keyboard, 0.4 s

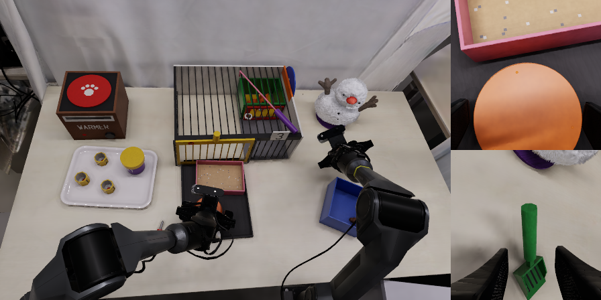R 470 776 446, 45 73 51, 77 -61 19, 40. L 35 841 258, 9 86 50, 98 1 -20, 94. Camera 867, 9 87 48, 99 -10 0

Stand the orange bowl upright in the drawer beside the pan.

L> x18
